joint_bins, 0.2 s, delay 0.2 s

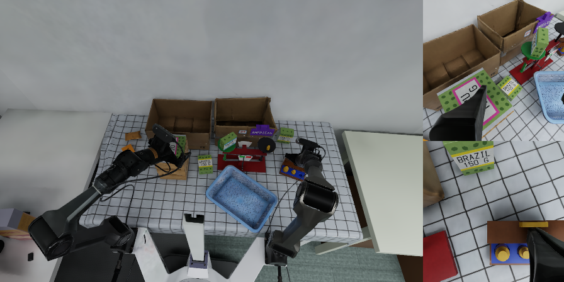R joints -17 98 -56 2 23 -2, 378 -423 81, 44 -15 -88, -31 -95 0, 0. L joints -35 62 -57 2 35 -2, 277 105 295, 65 -45 -61, -57 -82 0, 96. Camera -155 -40 1026, 54 3 -84, 7 -100 2

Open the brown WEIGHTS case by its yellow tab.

127 119 135 128 131 126 34 128 128 128 128 128 128 245
